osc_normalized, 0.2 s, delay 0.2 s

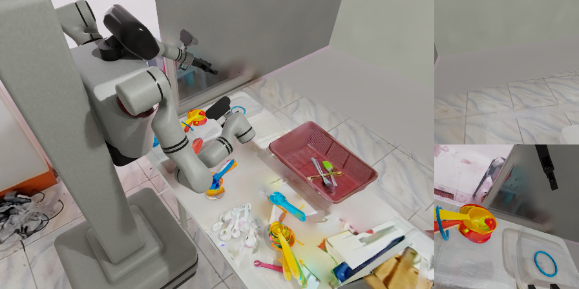R 365 -95 132, 41 69 -60, 87 -9 49, 18. L 521 240 129, 80 -11 -59, -14 -99 -1, 63. Camera -220 -798 966, 41 55 -73, 80 -60 0

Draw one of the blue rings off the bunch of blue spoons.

[-0.014, 0.051, -0.027, -0.025, -0.018, 0.069, 0.44, 0.000, 0.000, 0.000, 0.000, 0.000, 0.000, -1.00]
